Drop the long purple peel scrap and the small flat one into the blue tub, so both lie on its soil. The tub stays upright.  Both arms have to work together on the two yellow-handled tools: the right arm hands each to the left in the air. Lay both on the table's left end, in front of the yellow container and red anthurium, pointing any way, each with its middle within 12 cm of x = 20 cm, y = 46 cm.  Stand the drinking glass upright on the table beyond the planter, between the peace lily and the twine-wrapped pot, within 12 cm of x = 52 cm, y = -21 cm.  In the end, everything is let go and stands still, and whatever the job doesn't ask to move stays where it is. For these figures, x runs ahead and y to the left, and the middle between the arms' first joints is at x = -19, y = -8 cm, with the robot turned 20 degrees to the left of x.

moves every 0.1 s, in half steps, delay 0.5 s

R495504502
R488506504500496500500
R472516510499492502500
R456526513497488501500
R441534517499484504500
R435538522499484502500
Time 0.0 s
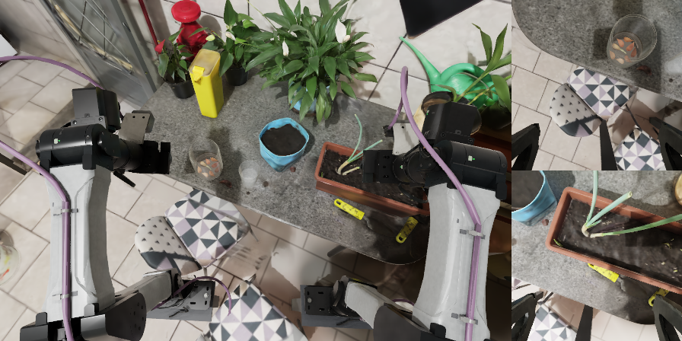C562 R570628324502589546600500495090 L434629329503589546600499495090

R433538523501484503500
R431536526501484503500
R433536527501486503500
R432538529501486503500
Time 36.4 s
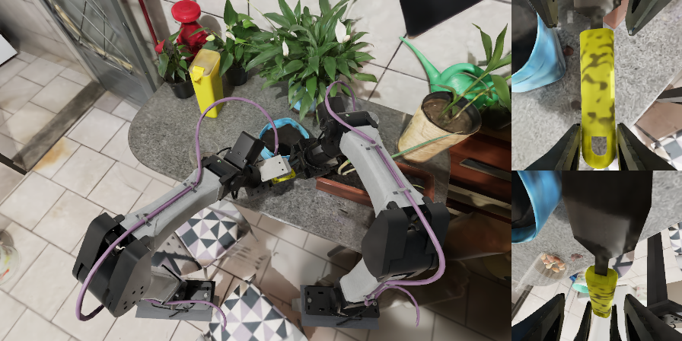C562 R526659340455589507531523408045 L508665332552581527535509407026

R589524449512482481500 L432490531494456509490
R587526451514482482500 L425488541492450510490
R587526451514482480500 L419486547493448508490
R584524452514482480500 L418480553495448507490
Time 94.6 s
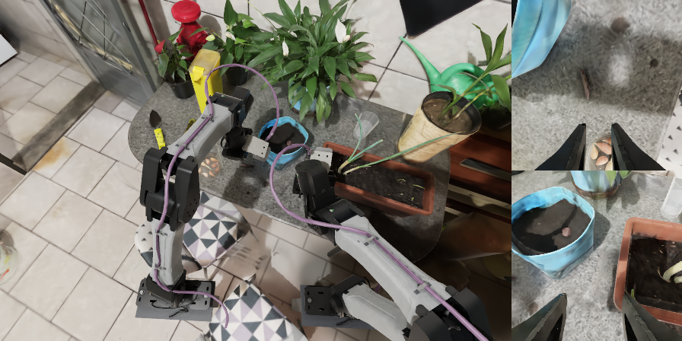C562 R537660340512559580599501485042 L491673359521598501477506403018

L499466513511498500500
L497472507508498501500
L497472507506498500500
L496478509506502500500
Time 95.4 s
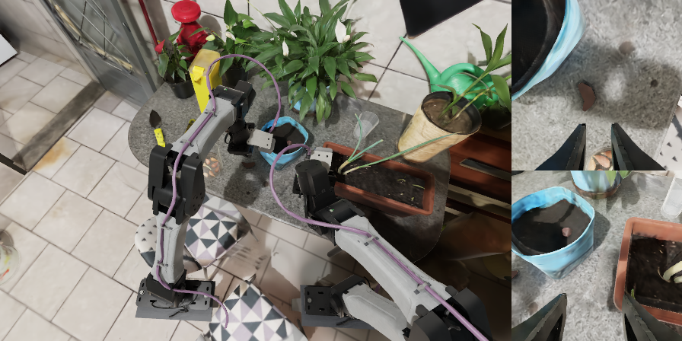C562 R537660340512559580599501485042 L494674360525597498481503402018

L484556517494530498509
L488546513495530496507
L495524507497524497500
L498516506498520495500
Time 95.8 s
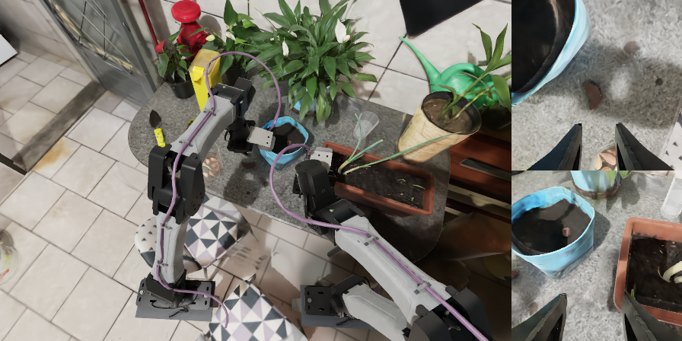C562 R537660340512559580599501485042 L493674362525597499477505403029

L497514503497518497500
L495518502495516496500
L493520501494514498500
L494518500494514498500
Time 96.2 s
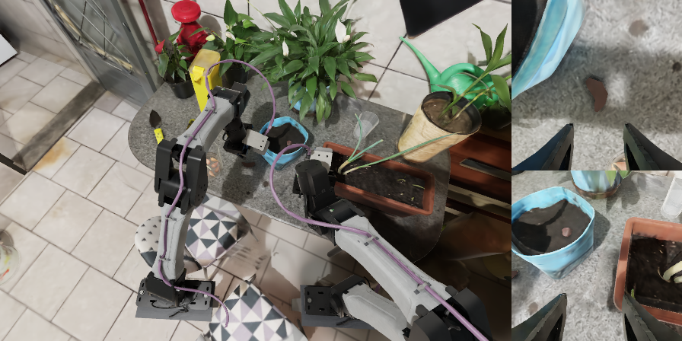C562 R537660340512559580599501485042 L491683366525597493465502406037

L495510496494510498500
L494510498494510498500
L494510498494510498500
L494510498494508498500
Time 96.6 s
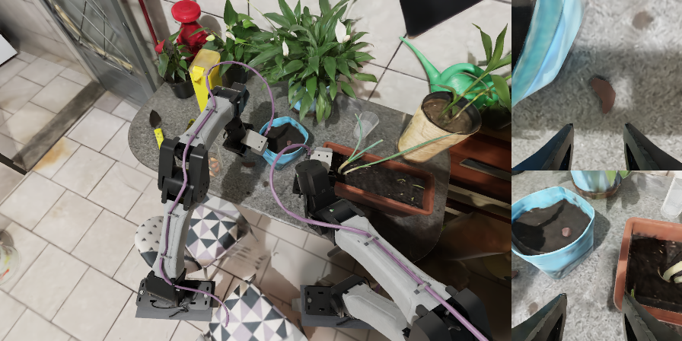C562 R537660340512559580599501485042 L490686368526596492458503409037

L495508491494506498500
L496504490494504500500
L497500490
L497502490
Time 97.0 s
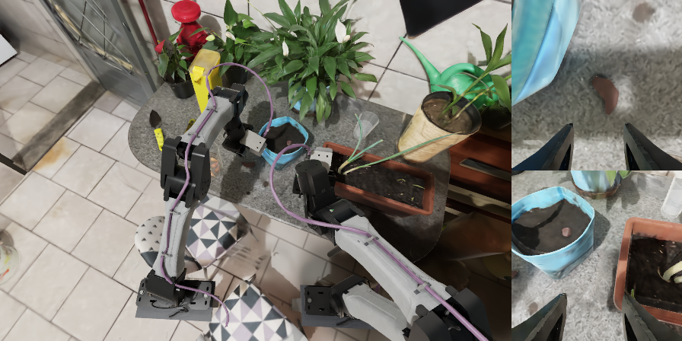C562 R537660340512559580599501485042 L490687369526596490454504411037

L497502490
L497502490
L499502493
L499502497
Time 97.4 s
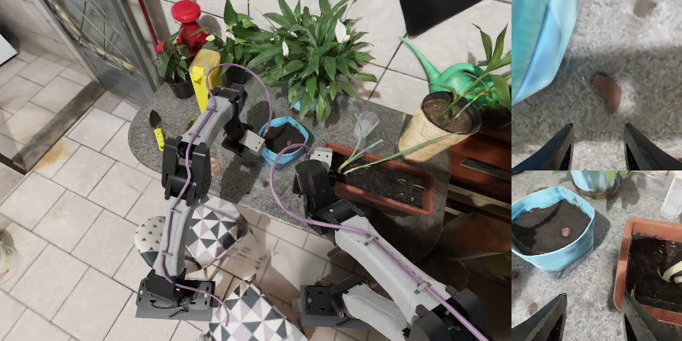C562 R537660340512559580599501485042 L490688369526596489452504412037

hold
hold
hold
hold
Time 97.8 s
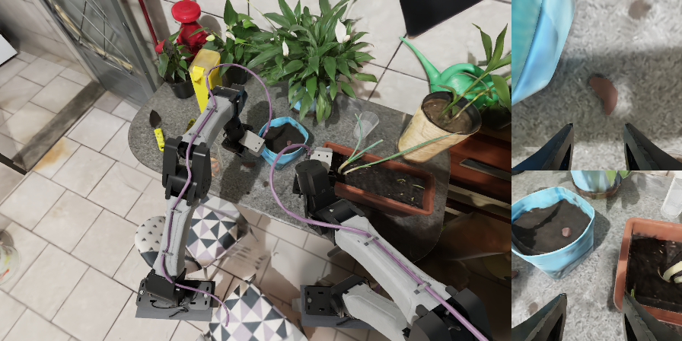C562 R537660340512559580599501485042 L490688368526596487451502413037

L503508499
L506518496
L509538493498500499500
L511548489
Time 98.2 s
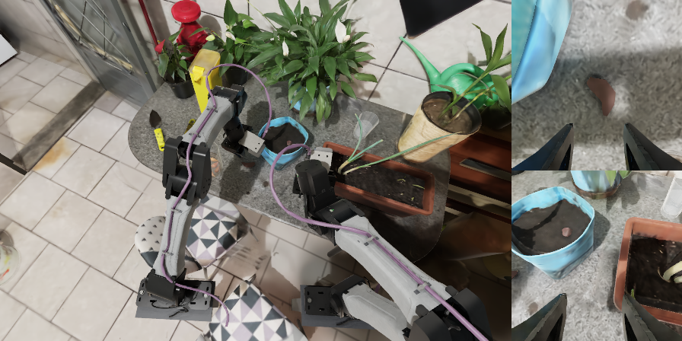C562 R537660340512559580599501485042 L490688368526596487451501413037

L513538494
L512538496500500500500
L513534499
L515536495
L513534490
L514530493
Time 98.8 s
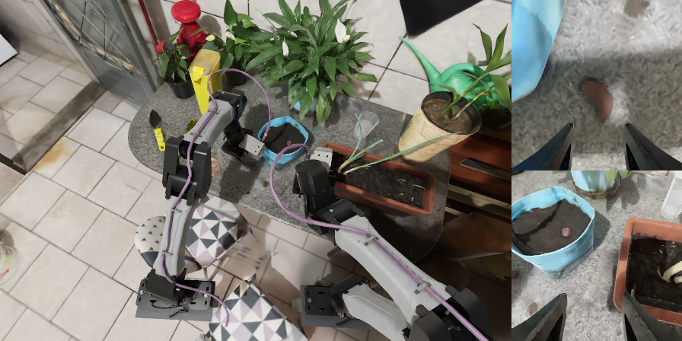C562 R537660340512559580599501485042 L489694366526595485451499413037

L512528492
L511530494
L510530491
L509526493
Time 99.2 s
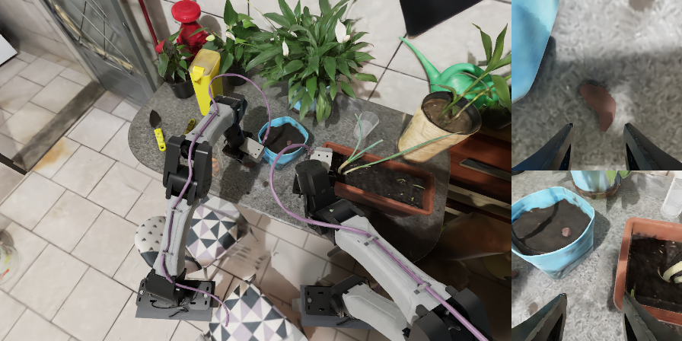C562 R537660340512559580599501485042 L490697367526595485451500413037

L510524491
L510520491
L510516491
L510514491
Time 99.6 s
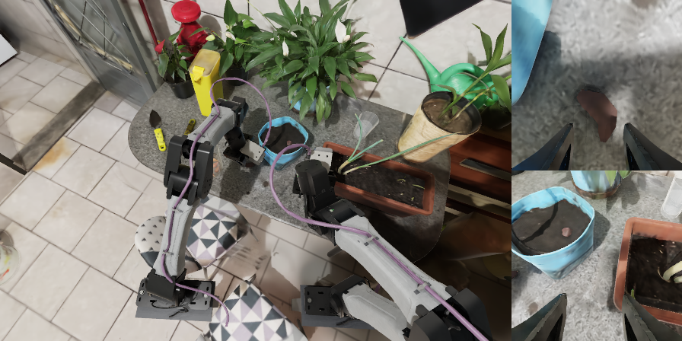C562 R537660340512559580599501485042 L490700367527595486451500413037

L508512490
L508514490
L506512490
L507510492
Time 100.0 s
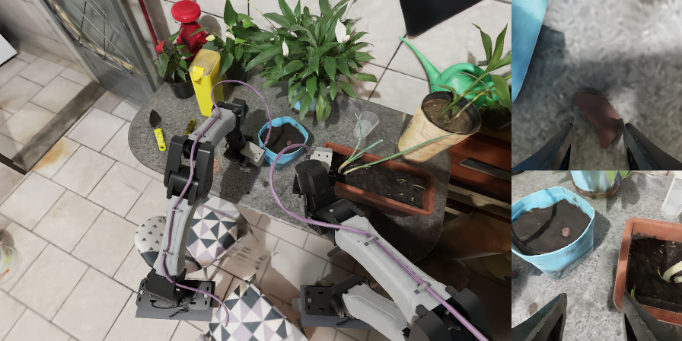C562 R537660340512559580599501485042 L490701367527595486451501413037

L504506495
L501504498
L501504498
L503502497
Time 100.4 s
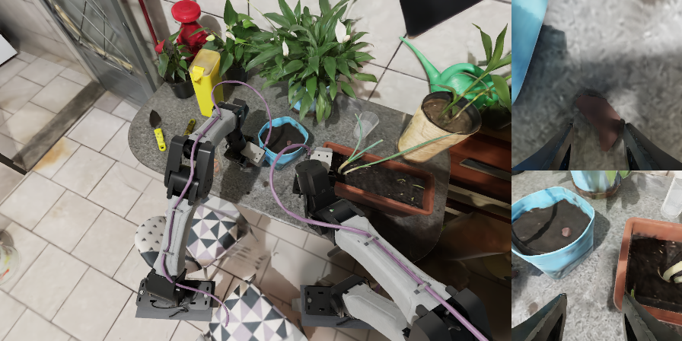C562 R537660340512559580599501485042 L491702366526595485451500413037

L505500498
L506500496499502502495
L508500497500502500495
L506502496500502500495
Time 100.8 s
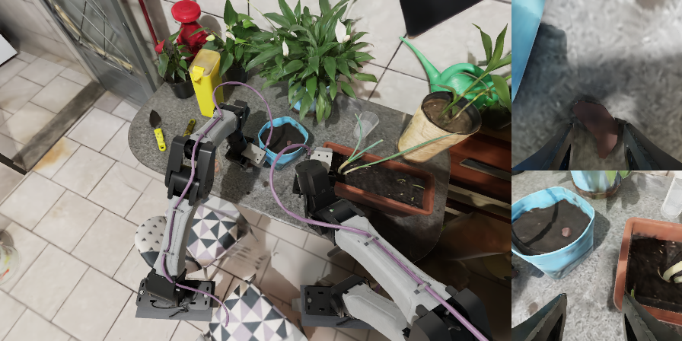C562 R537660340512559580599501485042 L491703366526595485452500412037

L503504499
L501504498500502500495
L500504500
L500504500499502502494
L500504500
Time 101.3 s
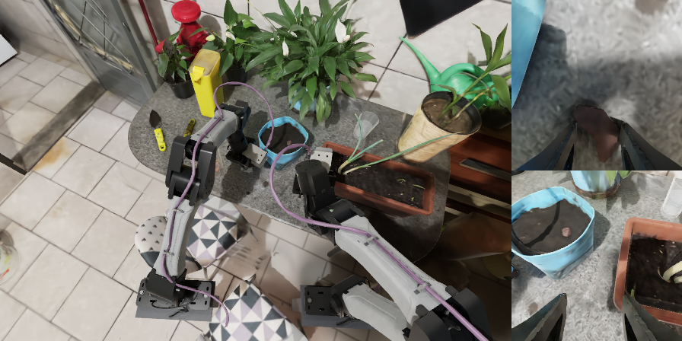C562 R537660340512559580599501485042 L492703365526595485452500413032

L500504500501502503494
L500504500499500502494
L500504500499500502491
L500504500499500502491
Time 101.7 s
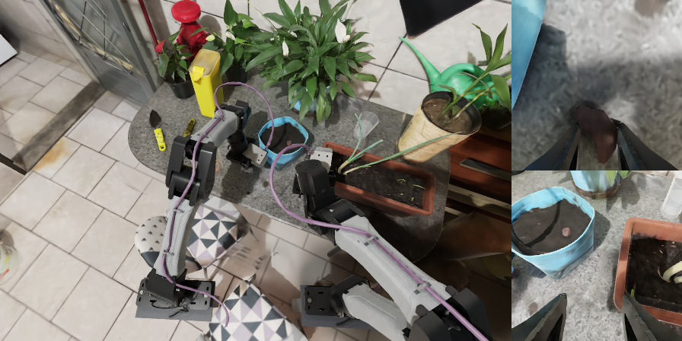C562 R537660340512559580599501485042 L492703365527595485452500413026

L500504500501500503491
hold
hold
hold
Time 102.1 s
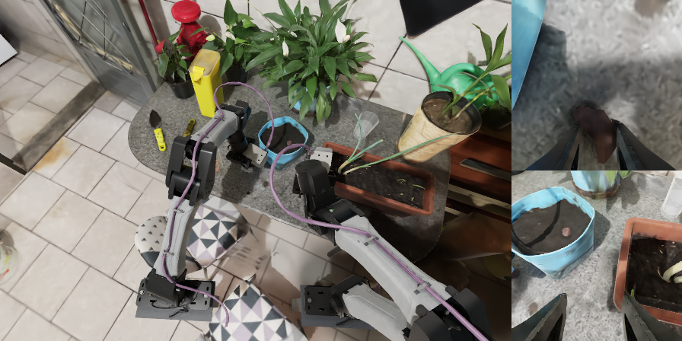C562 R537660340512559580599501485042 L492703365527595485452500413026

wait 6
L498500499499500502505
L498496499
L496480494
L494466489
L492446477499496504500
L488424470499492504500
L488400459498488506500
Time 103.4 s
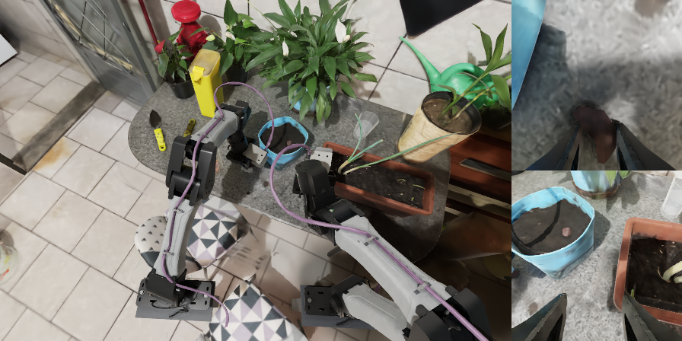C562 R537660340512559580599501485042 L492703365527595485451499413026

L492376460499484504500
L498352467503476499500
L497344469500472496500
L503342482499464491500
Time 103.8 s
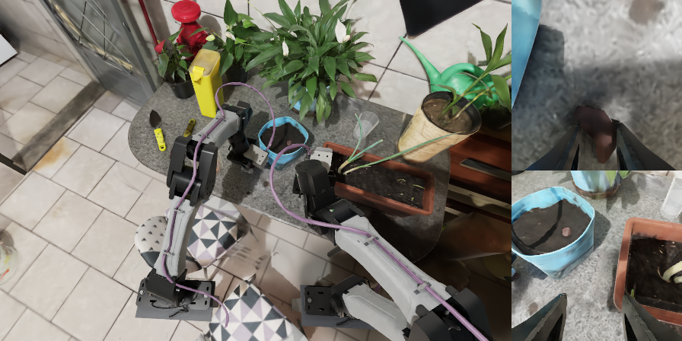C562 R537660340512559580599501485042 L493702362525595482451496413026

L513342494500460485500
L531358514503458477500
L542372525502456473500
L553402534502458473500
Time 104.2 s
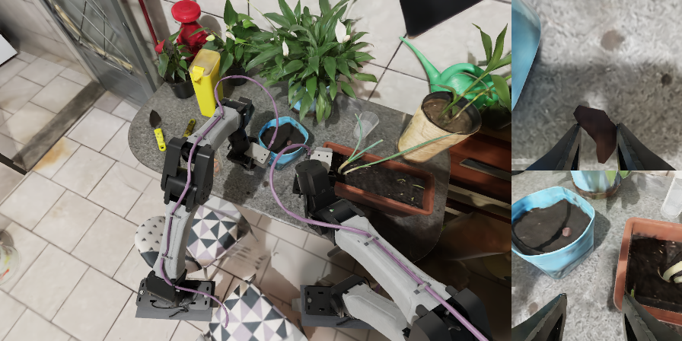C562 R537660340512559580599501485042 L493688357525595482458494409026

L561430542500460474500
L566470544495464474500
L566492544494466478500
L545490533497474481500
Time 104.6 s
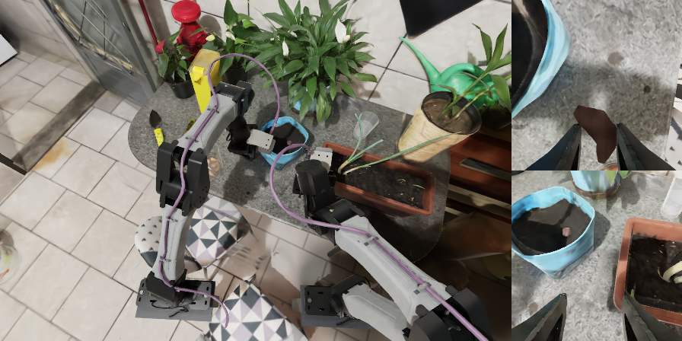C562 R537660340512559580599501485042 L497672360534593488475497403026

L541478538503476482500
L536470538506480481500
L537472543507480481500
L532476534507484483500
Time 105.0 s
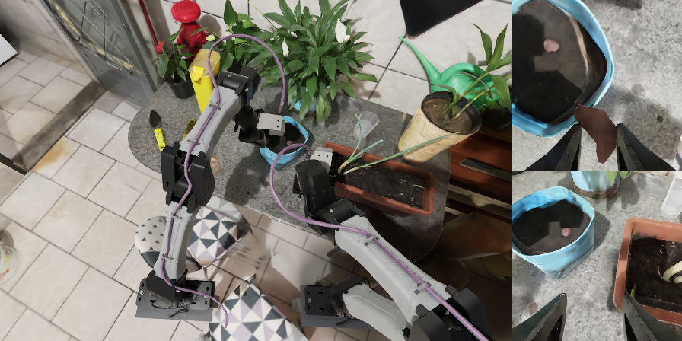C562 R537660340512559580599501485042 L507668367544590494491498400026

L526480527505488487500
L522478526507490488500
L517478526509492488500
L514480523509492488500
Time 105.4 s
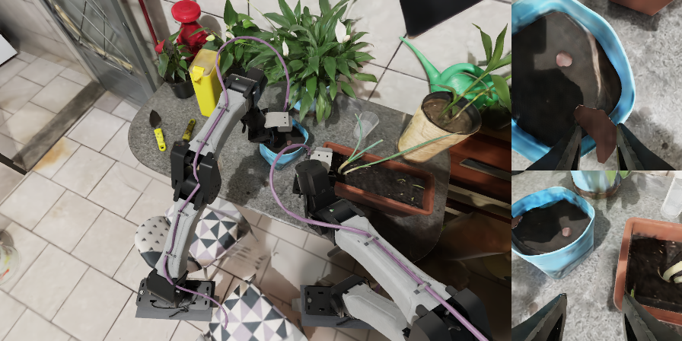C562 R537660340512559580599501485042 L512670371548587497501497400026

L513480520509492488500
L510486517506494490500
L509478516508496490500
L506468517511496489500
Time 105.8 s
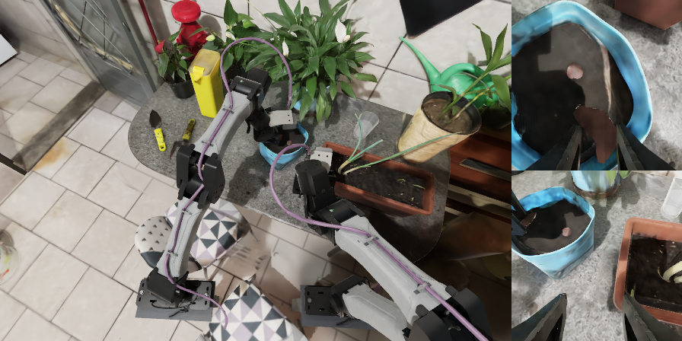C562 R537660340512559580599501485042 L516672373550587499505496400026

L503468514508498490500
L502466512508498490500
L504456512510498491500
L502456512510498491500
